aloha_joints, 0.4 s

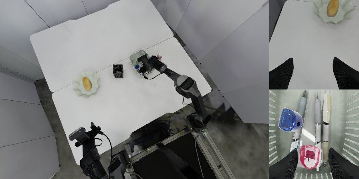R joints 17 142 -119 -4 60 12, 516 -155 38, 22 2 -98, 12 -99 1, 49. L joints 14 56 -39 -5 35 6, 266 366 221, 64 12 -76, 19 -98 0, 64. Camera 204 111 924, 21 -12 -97, -43 -90 2
[0.239, 0.973, -0.678, -0.079, 0.611, 0.108, 0.65, 0.298, 2.481, -2.082, -0.062, 1.047, 0.203, 0.50]

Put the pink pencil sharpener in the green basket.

[0.239, 0.973, -0.678, -0.079, 0.611, 0.108, 0.64, 0.302, 2.161, -1.828, -0.062, 0.962, 0.166, 0.51]
